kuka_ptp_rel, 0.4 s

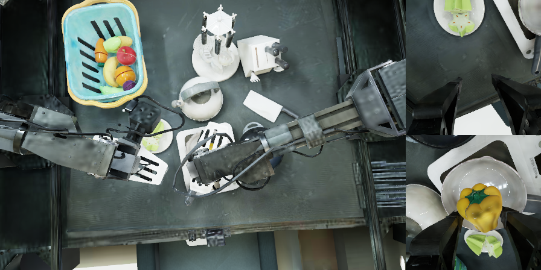R joints 15 31 -18 -8 82 -141, -96 8 90, 16 -5 -99, -92 36 -17, 44. L joints -20 -3 20 0 72 -84, -116 165 144, 0 0 -100, -45 -89 0, 37. Camera -133 20 733, 12 -1 -99, -8 -100 0

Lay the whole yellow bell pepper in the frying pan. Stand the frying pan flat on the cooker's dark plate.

R: PTP_REL {A1 0.05, A2 0.62, A3 1.08, A4 -0.05, A5 -1.61, A6 0.26}
R: GRIP(0.0)
L: PTP_REL {A1 0.00, A2 0.00, A3 0.00, A4 0.09, A5 0.00, A6 0.00}
L: GRIP(37.6)
